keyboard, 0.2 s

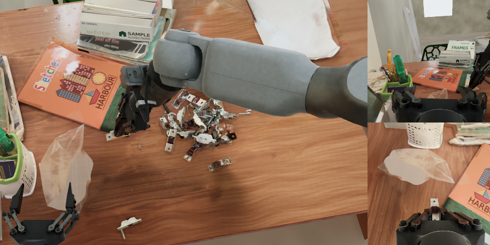R -148 956 411, -46 88 -10, -27 -4 96, 15. L -263 860 257, -4 27 96, 100 4 4, 89. Camera 1006, 0 91 41, 100 0 0

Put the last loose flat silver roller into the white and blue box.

R> d25 r23 w30 i5 q6 l2 x15
